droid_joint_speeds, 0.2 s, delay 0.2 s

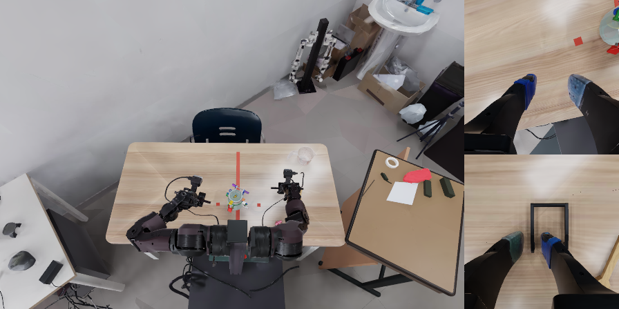R joints 38 22 -31 30 37 5 -28, 389 -253 12, 42 1 -91, 0 -100 -1, 17. L joints -20 -68 35 120 -63 25 58, 260 194 184, 41 -11 -91, -27 -96 -1, 33. Camera -195 22 1337, 51 1 -86, 2 -100 0

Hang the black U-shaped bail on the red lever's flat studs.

[0.04, -0.01, -0.01, -0.06, 0.00, 0.02, -0.01, 1.00, 0.00, 0.00, 0.00, 0.00, 0.00, 0.00, 0.00, 0.62]
